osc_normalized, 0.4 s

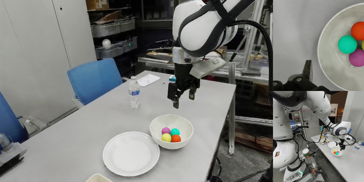R 522 -127 183, -3 0 -100, 36 93 -1, 88. Camera 361 412 519, 51 -73 -45, -84 -55 -7

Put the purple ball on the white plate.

[0.065, 0.023, -0.041, 0.001, -0.010, -0.027, -1.00]
